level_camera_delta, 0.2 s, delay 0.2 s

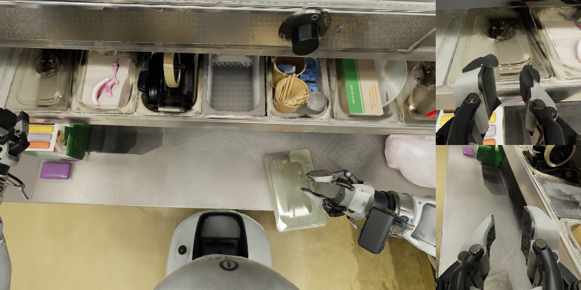R 188 451 37, -94 10 33, 27 -40 88, 28. L -460 456 188, 9 12 99, 100 0 -9, 21. Camera 762, 0 97 26, 100 0 0

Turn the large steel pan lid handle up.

R500500500500500500499 L500498486505499500501
